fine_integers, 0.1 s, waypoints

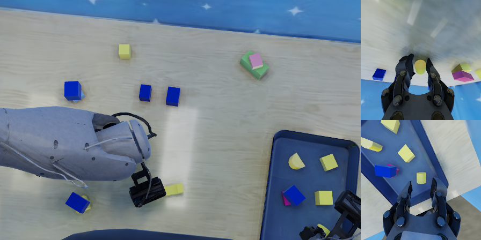R 221 -294 58, 36 -22 -91, -52 -85 0, 47. L 348 140 14, 14 8 -99, -52 86 -1, 28. Camera 197 -4 1020, 23 3 -97, 14 -99 0
22084,-29424,5754,28451,-8015,6236,4747,34830,14043,1356,-7980,28731,559,2827

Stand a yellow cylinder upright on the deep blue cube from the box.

22034,-29513,5725,28455,-8065,6350,4774,35109,14080,1627,-7922,28739,655,1050
